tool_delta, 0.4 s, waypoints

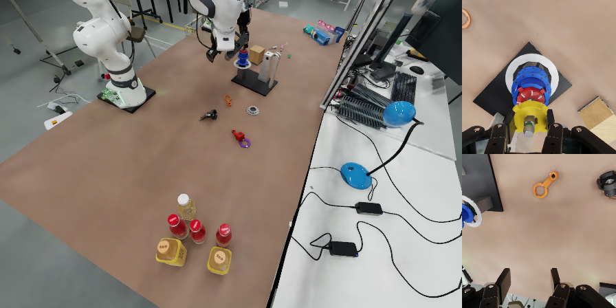R -45 476 874, -18 84 51, -57 33 -75, 54. L 113 539 1130, 21 97 8, -22 -3 98, 40. Camera 767, 5 83 56, 100 -6 0

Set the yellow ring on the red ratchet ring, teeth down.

R500500500500500500501 L502497512501499499460
